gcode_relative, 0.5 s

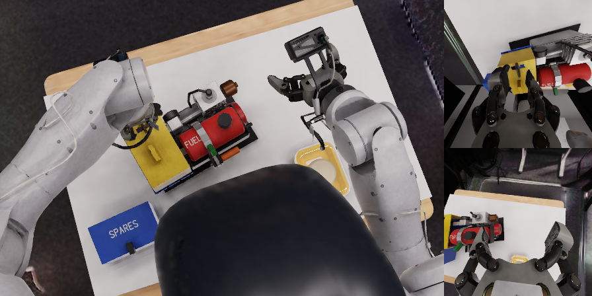R 451 -228 255, 79 16 -60, 17 -98 -4, 121. L 445 97 181, 1 0 -100, 2 -100 0, 31. Camera 140 21 1270, 19 -6 -98, -29 -96 0

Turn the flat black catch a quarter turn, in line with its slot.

T2 G91 G1 X1.0 Y-0.2 Z-7.8 A0.1 B0.0 C1.3 S0.0
